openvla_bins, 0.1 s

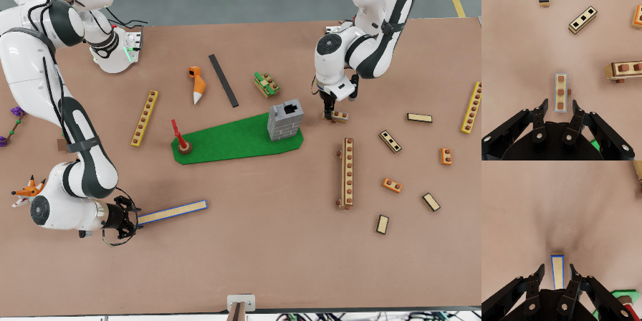R -358 204 1000, 34 24 91, -24 -91 34, 58. L 353 -195 1126, 28 41 87, -23 91 -35, 58. Camera 1046, -2 -34 -94

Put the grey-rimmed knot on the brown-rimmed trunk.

128 128 128 128 128 128 163 129 129 131 129 127 127 163
